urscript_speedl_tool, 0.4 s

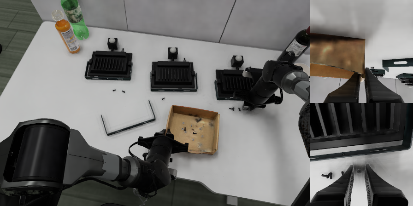R 333 690 339, 1 100 2, 99 -1 -16, 17. L 36 655 225, 18 68 71, -98 8 17, 6. Camera 705, 0 89 45, 100 0 0

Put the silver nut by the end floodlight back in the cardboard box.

speedl(in_tool([0.000, -0.001, 0.001, 0.00, 0.01, 0.00]), a=5) # right
rq_move(212) # right
speedl(in_tool([0.000, 0.000, 0.000, 0.00, 0.00, 0.00]), a=5) # left
rq_move(247) # left
